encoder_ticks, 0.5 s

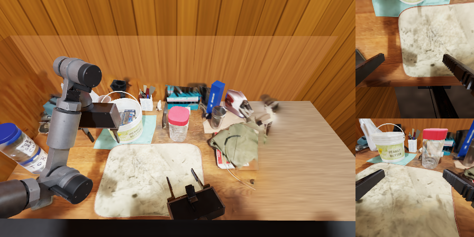R joints 66 -108 -110 -92 -18 2 -6, 412 -14 146, 90 32 -29, 34 -94 -1, 92. L joints -127 -106 110 -98 0 138 -24, 516 274 228, 1 0 -100, -3 -100 0, 92. Torso joints 646. Base. Head 0 48. Camera 145 1 760, 67 0 -74, 0 -100 1
2797,824,792,1006,1844,2067,1977,92,602,841,3300,932,2051,3615,1778,92,646,0,0,2048,2048,2594

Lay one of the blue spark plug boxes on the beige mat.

2797,824,792,1006,1844,2067,1977,92,602,841,3300,932,2051,3615,1778,92,646,24,-4,2048,2048,2593
